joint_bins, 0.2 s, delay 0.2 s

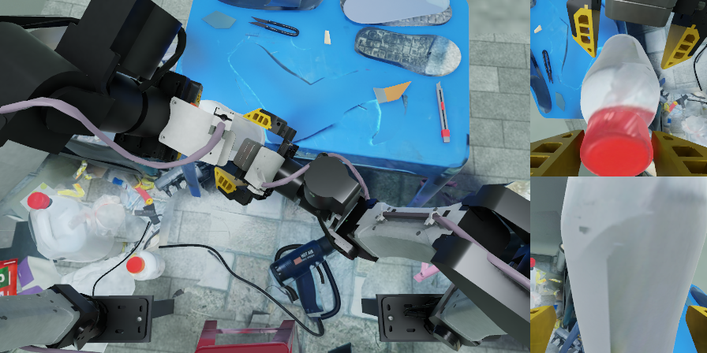R joints 50 101 31 65 -5 -24, 277 44 648, 57 82 -10, 78 -49 38, 94. L joints -38 89 98 -77 1 76, 267 101 766, 29 -25 -92, -86 35 -37, 47. Camera 52 -13 1223, 29 1 -96, -1 -100 -2

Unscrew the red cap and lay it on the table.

127 132 133 128 126 128 255 128 128 128 128 128 128 98
